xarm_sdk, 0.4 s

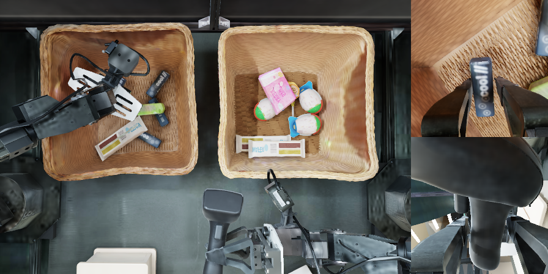R -54 8 240, -1 100 -2, 0 -2 -100, 38. L 264 230 46, 37 -1 -93, -49 -85 -18, 22. Camera 115 20 801, 5 0 -100, 1 -100 0
right.set_servo_cartesian([-54.1, 8.2, 239.6, -91.0, 0.2, 0.8])
right.set_gripper_position(511)
left.set_servo_cartesian([263.5, 230.0, 46.2, -168.8, -18.6, -33.2])
left.set_gripper_position(301)

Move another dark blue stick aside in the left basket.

right.set_servo_cartesian([-54.0, 8.2, 239.3, -90.9, 0.1, 0.8])
right.set_gripper_position(0)
left.set_servo_cartesian([265.3, 226.3, 34.9, -168.6, -19.4, -33.6])
left.set_gripper_position(528)
